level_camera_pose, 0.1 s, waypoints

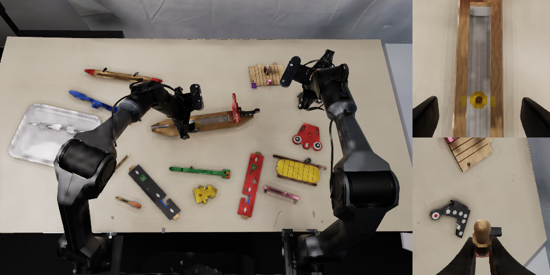R 321 756 457, 19 84 52, 34 -55 77, 11. L -22 869 380, 49 87 7, 16 -1 -99, 68. Camera 933, 2 94 34, 100 -2 0
R580689364519584552534445577011 L494717345549587507516499401068

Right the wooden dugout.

R586693360518588545554453570000 L494717345549587507515499401069
